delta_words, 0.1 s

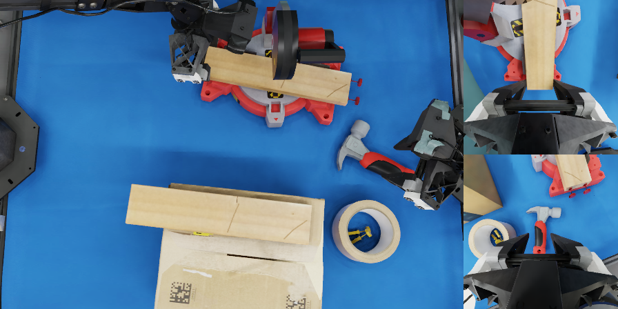R 301 722 153, -45 87 21, 45 2 89, 53. L -38 725 351, 27 96 -6, -20 0 -98, 60. Camera 784, 1 97 23, 100 -1 0

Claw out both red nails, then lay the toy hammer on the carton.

R down 11 away 3 tipaway 1 open 1 L close 15
